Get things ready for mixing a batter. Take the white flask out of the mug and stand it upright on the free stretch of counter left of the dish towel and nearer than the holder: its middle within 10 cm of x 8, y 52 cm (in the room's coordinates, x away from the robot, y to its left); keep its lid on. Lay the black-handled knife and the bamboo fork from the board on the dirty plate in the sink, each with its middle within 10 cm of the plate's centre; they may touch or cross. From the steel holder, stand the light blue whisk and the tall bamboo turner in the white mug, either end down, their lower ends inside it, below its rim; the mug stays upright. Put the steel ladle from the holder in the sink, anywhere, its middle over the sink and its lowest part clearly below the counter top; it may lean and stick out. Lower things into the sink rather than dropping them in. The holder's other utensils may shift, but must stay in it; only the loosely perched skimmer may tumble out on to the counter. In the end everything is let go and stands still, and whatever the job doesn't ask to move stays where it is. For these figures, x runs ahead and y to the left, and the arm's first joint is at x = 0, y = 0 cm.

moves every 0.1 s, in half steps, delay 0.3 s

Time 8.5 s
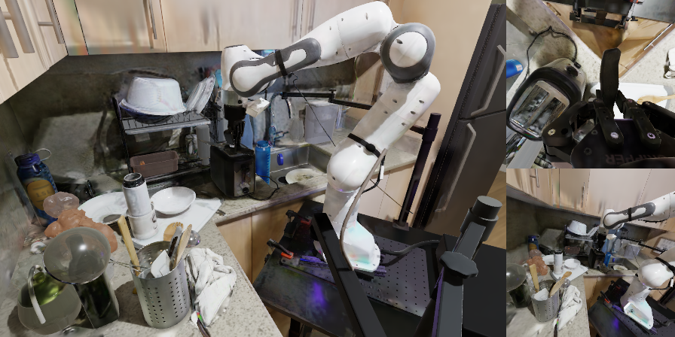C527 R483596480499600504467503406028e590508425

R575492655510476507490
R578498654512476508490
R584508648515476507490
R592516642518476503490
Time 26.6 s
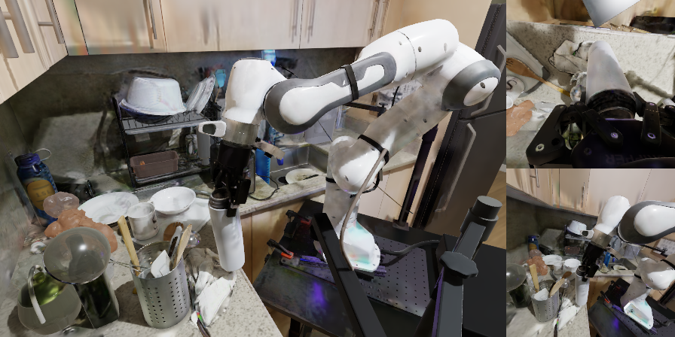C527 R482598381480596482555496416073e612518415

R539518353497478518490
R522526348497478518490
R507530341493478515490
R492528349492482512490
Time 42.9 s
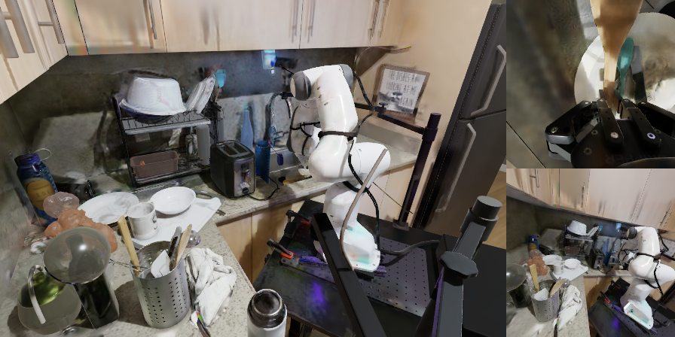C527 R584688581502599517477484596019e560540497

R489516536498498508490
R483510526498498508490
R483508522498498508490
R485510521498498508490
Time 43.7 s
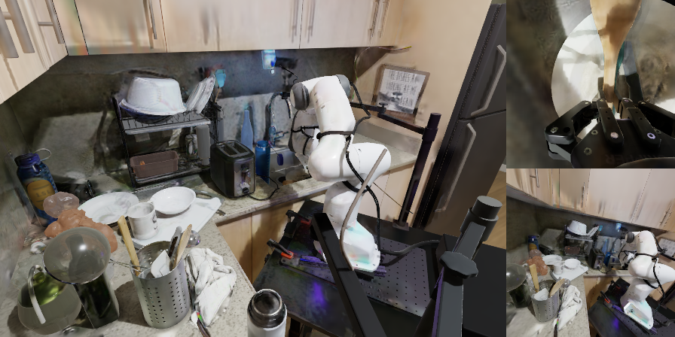C527 R585694589498599513477487596019e561549503

R497506497
R497506495
R498506493
R498506493
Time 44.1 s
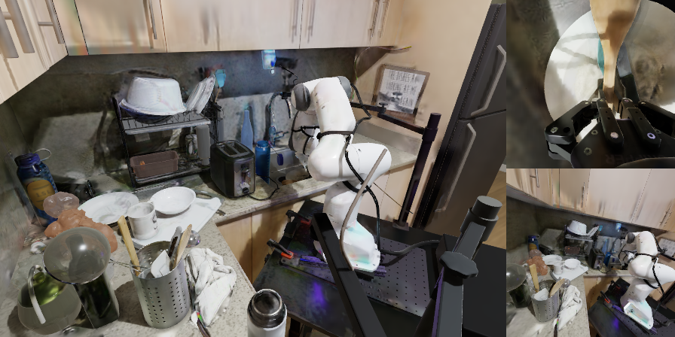C527 R584694591496599513477486596019e562550504

R497506495
R497506495
R497506495
R497506495
R497506495
R497506495500500500520
R497506495500500500520
R497506495500500500520
R503498499501500498512
R507462504
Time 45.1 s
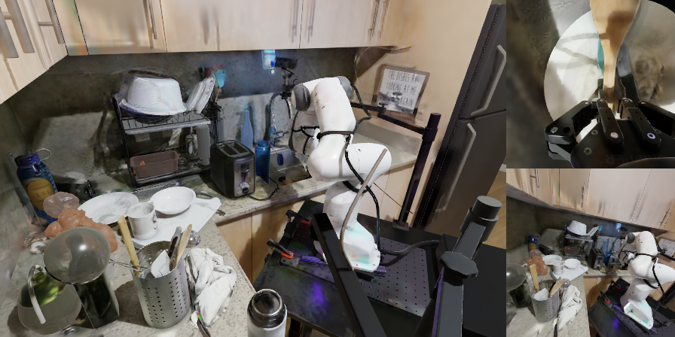C527 R584695591496599513477487596023e562550504

R507432504508502496500
R504410472514502490500
R501398437520500483500
R495368408526500483500
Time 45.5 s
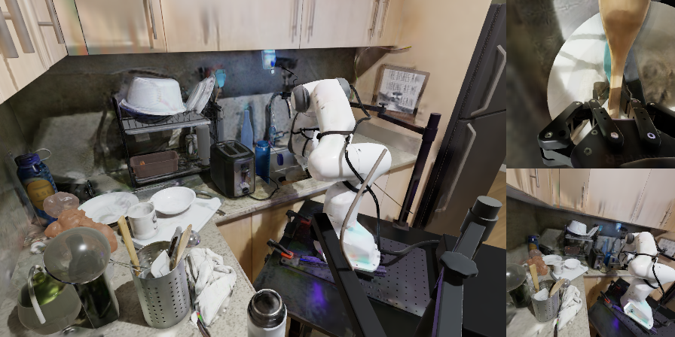C527 R583697590496599512477488596039e562551504

R491344393531500487500
R485318393533496496500
R480302395533492502500
R461302389522480503500
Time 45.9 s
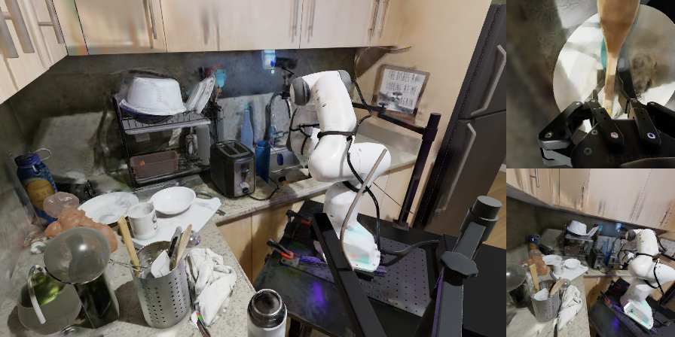C527 R584686587504597523476479595039e560542498

R446308385514472502500
R434336389504468499500
R426380393498470499500
R427412404492474504500
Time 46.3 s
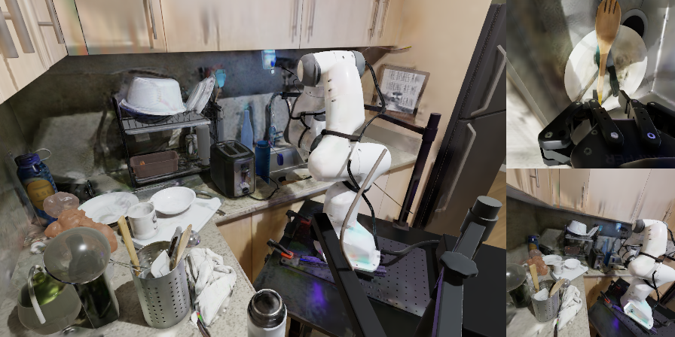C527 R580663578504593537472465589039e563524482

R430436403490478505500
R413428396484470503507
R393414385480462502507e632466350
R373394375479456500507e636474337
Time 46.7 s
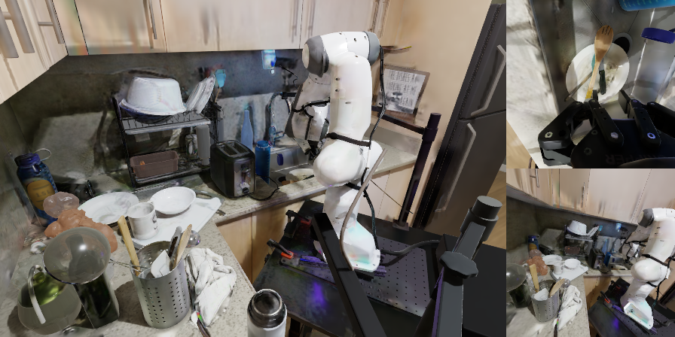C527 R571645569502592539457466583039e564511461

R365374374481452500500
R370368378481452500500
R376376380482450498500
R370390384480446496500
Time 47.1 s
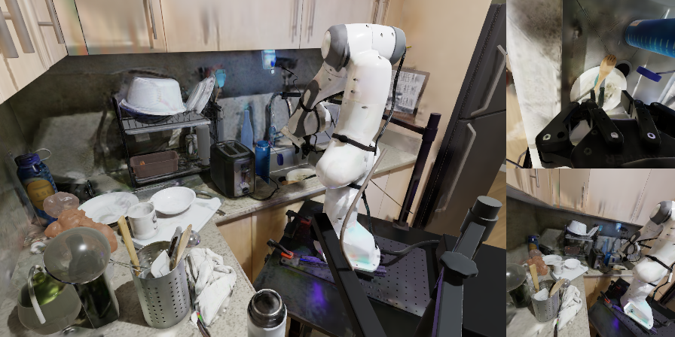C527 R556636556499596529441476577047e575507447

R364398393480444496500
R354408404480444496506
R345416412478444495506
R338428421478444495500
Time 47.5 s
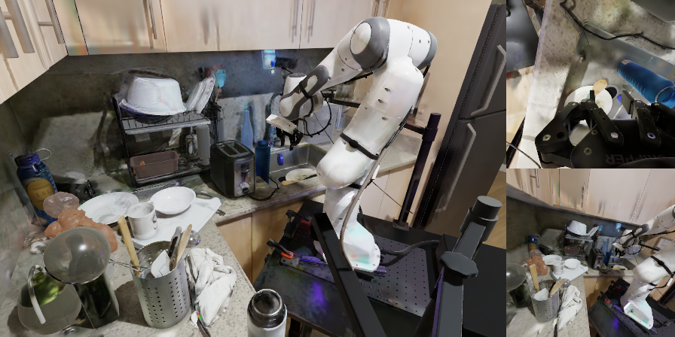C527 R536620541497598520424484563048e586507432

R333436429478442495500
R329446437481442494500
R327454442481442492500
R330458433483442493500
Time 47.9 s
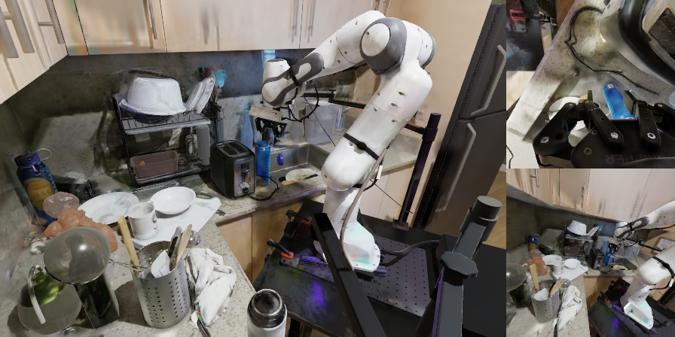C527 R514608529497599512409492541054e588507431

R334460421483442493500
R344460401485440493500
R355456386487440494500
R371456368489440496500
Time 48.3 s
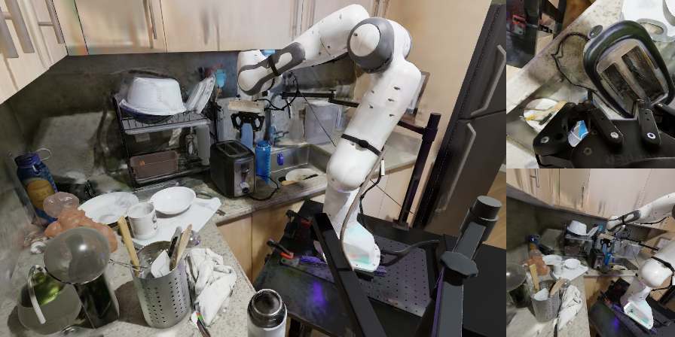C527 R490601520498600506401497515054e579506437

R384456355490442499500
R397456345490442499500
R407456339490444499500
R412458337490444499500
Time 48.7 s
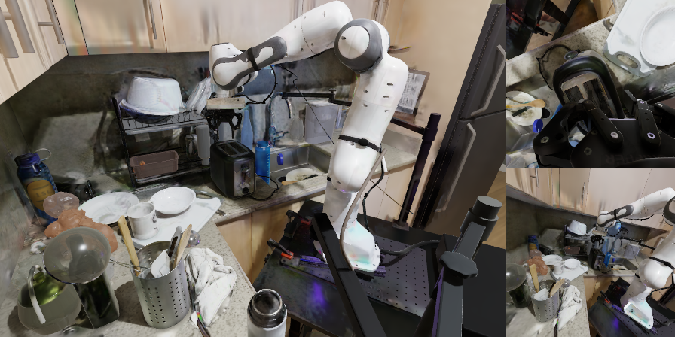C527 R468595503501600504401501487054e569506438

R413458335492444500500
R413460335492444500500
R413460335490444499500
R413460335490444497500
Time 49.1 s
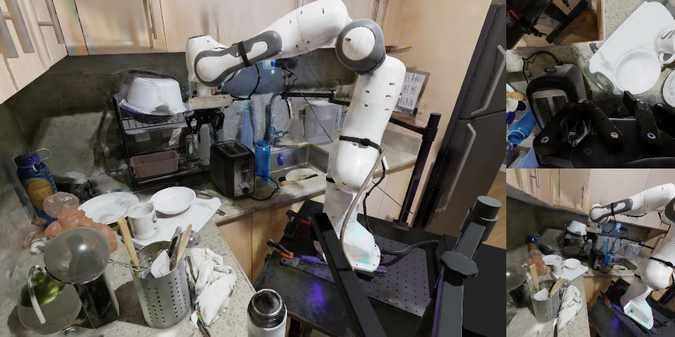C527 R454589481501600503408502461054e566506437

R411462336490444497500
R416464332494442500500
R422466327493442502500
R440470322496440507500
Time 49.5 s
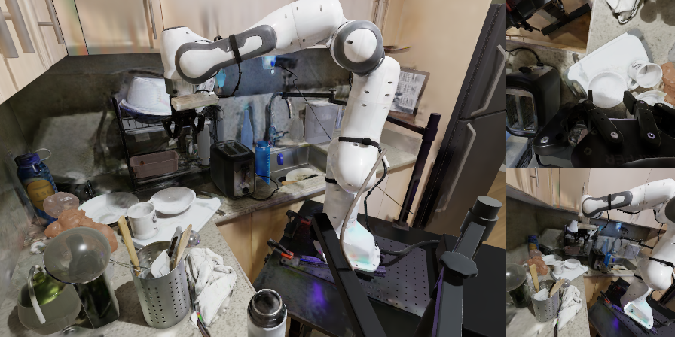C527 R441584457500600504421502438054e561506434

R454472316497440510500
R476476315501440517500
R487482314502440526500
R508488318504440533500
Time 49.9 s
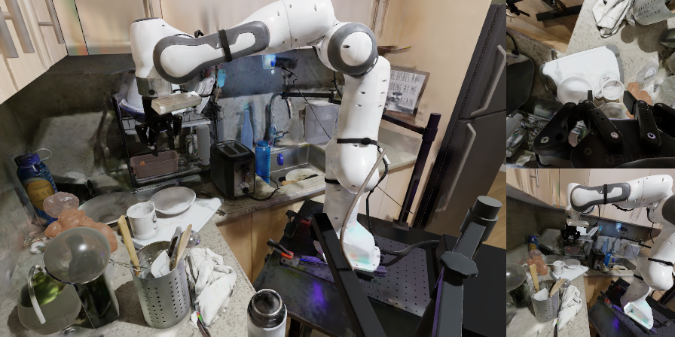C527 R430580432497600504441501419054e554507432

R531496325507440538500
R553500336510442541500
R565500344512444541500
R566500368511452539500
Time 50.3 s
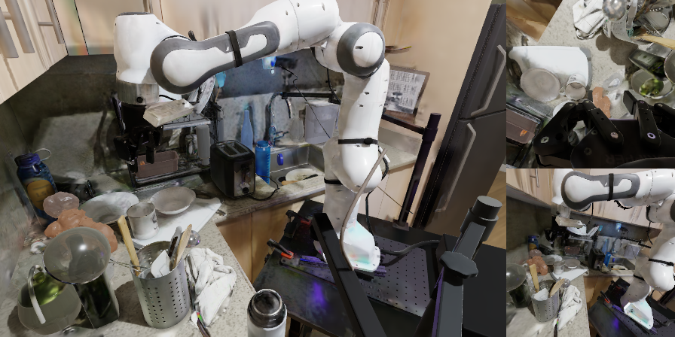C527 R426578402484599503466497406054e555507428

R562500387508458534500
R550498419506468527500
R539498443504476522500
R527494473502486515500
